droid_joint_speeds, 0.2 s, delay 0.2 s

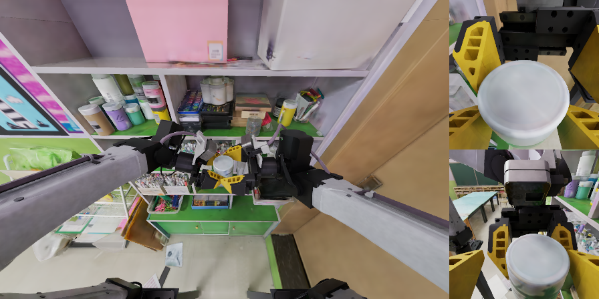R joints 15 78 48 12 -71 -16, 275 0 330, 5 100 -9, 100 -5 0, 88. L joints -14 86 66 -36 68 52, 287 14 300, 0 -95 -32, -100 -1 2, 58. Camera 42 7 610, 74 0 -67, 0 -100 1

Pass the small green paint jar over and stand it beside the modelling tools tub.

[0.00, 0.00, -0.01, 0.04, 0.00, 0.01, 0.06, 0.00, 0.00, 0.00, 0.00, 0.00, 0.00, 0.51]
